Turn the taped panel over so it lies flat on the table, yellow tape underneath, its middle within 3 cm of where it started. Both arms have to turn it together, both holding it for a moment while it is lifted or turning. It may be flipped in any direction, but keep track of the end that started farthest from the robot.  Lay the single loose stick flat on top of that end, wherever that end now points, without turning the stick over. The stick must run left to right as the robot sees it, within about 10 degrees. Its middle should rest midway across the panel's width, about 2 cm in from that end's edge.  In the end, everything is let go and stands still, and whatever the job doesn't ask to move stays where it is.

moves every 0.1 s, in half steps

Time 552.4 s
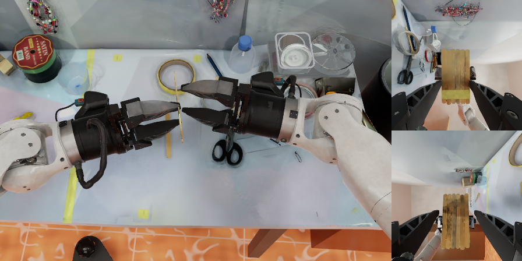C565 R495658335403500523500600500077e588637252 L495657329595498530498400499057e384624259

R478502502
R488502501
R492502501e505484512
R496500502e507484513
hold
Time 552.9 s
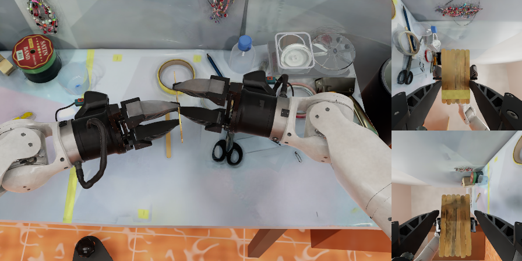C565 R493658336403499522499600500077e588636254 L495657329595498530498400499057e384624259

hold
hold
R500502500500500500494
R500502500500500500494
R500502500500500500488
R500500498500500500488
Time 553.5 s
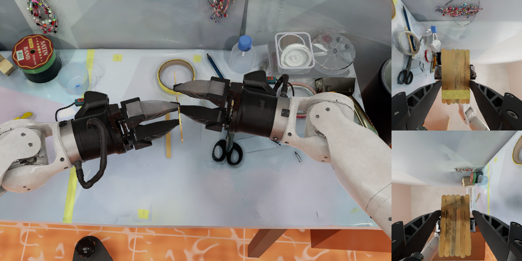C565 R493658336403499523500600500065e588636255 L495657329595498530498400499057e384624259

R500500498500500500488
R498500498500500500488
R498500500498500500488
R500500498498500500488
R500502498500500500494
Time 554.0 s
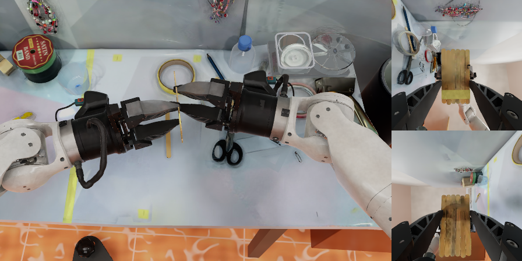C565 R493658336403500523500600500057e588636254 L495657329595498530498400499057e384624259

R500502498500498500494
R498500498500498500494
R498500500500500500504
hold
hold
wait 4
